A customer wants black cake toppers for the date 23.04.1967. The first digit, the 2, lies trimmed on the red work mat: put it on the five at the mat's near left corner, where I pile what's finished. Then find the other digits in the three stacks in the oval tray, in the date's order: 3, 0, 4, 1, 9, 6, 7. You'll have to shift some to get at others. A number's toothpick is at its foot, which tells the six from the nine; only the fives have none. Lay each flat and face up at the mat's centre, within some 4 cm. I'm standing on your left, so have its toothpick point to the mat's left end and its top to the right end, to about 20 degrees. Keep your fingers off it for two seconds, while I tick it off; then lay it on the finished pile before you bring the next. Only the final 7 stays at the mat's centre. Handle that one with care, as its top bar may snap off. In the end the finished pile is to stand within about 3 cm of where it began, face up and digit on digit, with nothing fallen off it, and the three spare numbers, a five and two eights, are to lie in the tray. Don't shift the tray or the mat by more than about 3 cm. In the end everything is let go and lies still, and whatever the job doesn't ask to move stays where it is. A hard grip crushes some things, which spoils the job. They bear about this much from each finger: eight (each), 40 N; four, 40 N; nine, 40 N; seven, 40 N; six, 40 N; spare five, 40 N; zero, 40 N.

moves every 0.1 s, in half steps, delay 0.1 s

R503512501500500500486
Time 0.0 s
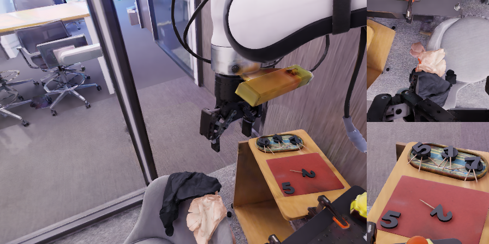C540 R519594336497599484416488446088e613511271

R503526503500500500486
R514550510500502500488
R521568518
R543588534501518497500
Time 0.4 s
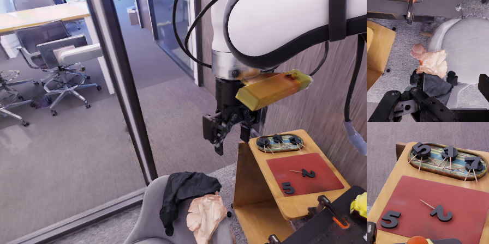C540 R520599336497599484416489447074e613511272

R562600546503532497500
R588610565504560492500
R604616574506582487500
R614614579506600485500
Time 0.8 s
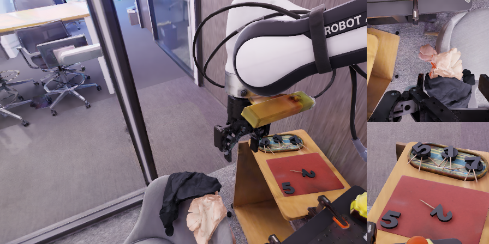C540 R532617345497599484403493475075e610511272

R616610578507608483500
R614602579507612483500
R612596578507614483500
R609594577507616485500
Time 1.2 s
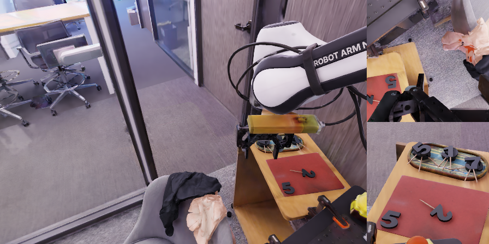C540 R549632357497599488405500531075e606510275

R606592575507616485500
R606594573506616485500
R603594572506616485500
R604596574504616488500
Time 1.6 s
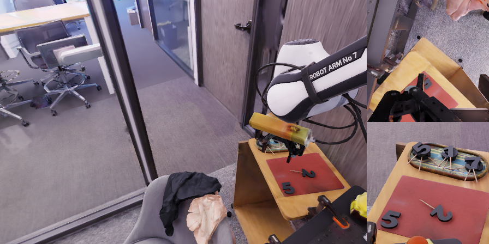C540 R565645368497600493439504579075e602509285

R604598574505616490500
R605604576505616490500
R607610577504616492500
R607618582504614494500
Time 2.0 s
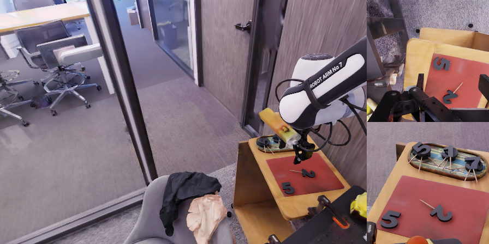C540 R583660378500600497495502600075e602511302

R608626587503612497500
R605638591504600499500
R603650591502588499500
R582650579500560500500
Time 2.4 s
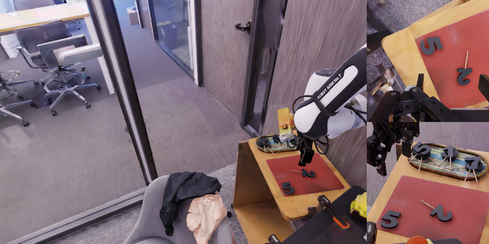C540 R597675388500600500539500592075e606517321

R563644567500536500500
R537620551500518500500
R519596536502508499500
R507560527
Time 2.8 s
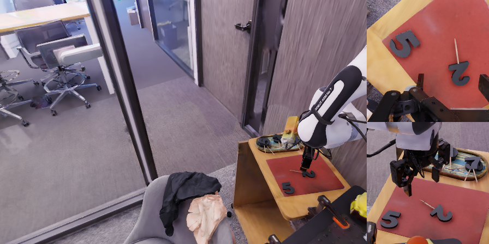C540 R606693394499600499552501585075e610528340

R501530521
R500510517
R501500515
R502498512
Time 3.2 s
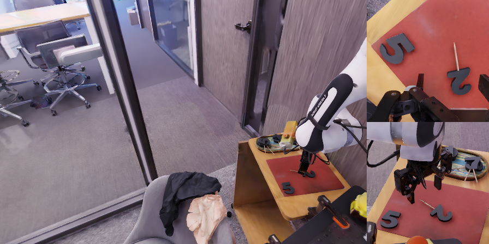C540 R606697395499600499552501585075e610533345

R503498509
R503498508
R501500504
hold
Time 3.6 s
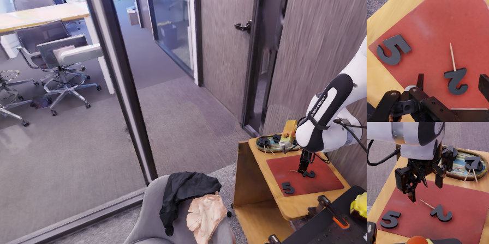C540 R606697397500600500553500585075e610533345

hold
hold
R506508500
R513516500
R532528500
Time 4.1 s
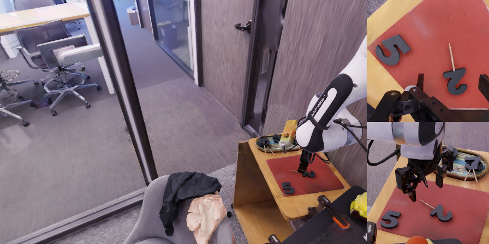C540 R607697396500600500553500585075e610534345

R547536501498496501500
R564544501498494501500
R575550502499492503500
R558554503501492502500
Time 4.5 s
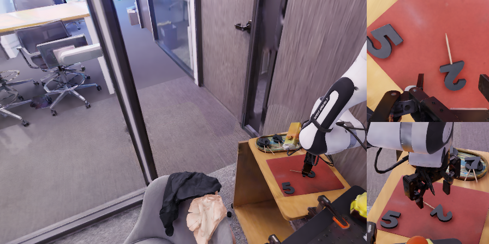C540 R614702396501600500553500585075e612537348

R537556502501492502500
R514550504501492502500
R501542504501492502500
R499528504501494502500
